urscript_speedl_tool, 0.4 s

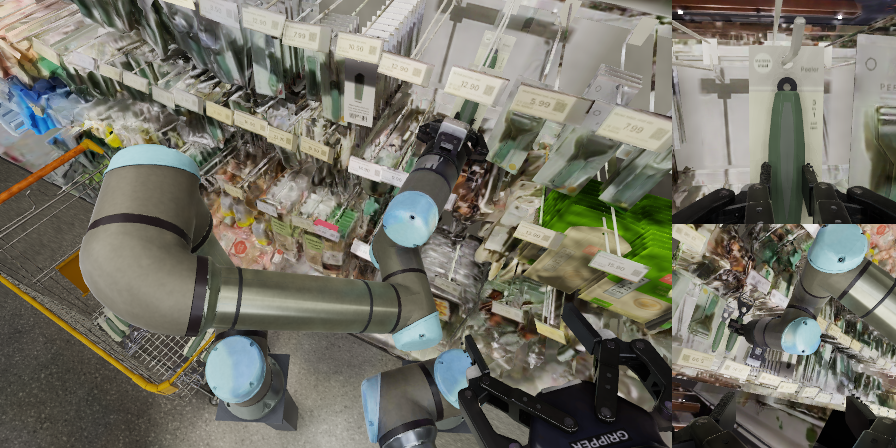R 169 317 105, -14 33 94, -95 23 -22, 88. L 260 469 564, 49 10 87, 87 0 -49, 26. Camera 1822, 1 83 56, 100 -1 0

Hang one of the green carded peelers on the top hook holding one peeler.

speedl(in_tool([0.000, 0.000, 0.000, 0.00, 0.00, 0.00]), a=5) # right
rq_move(0) # right
speedl(in_tool([-0.001, 0.000, 0.015, 0.02, 0.06, 0.00]), a=5) # left
rq_move(255) # left
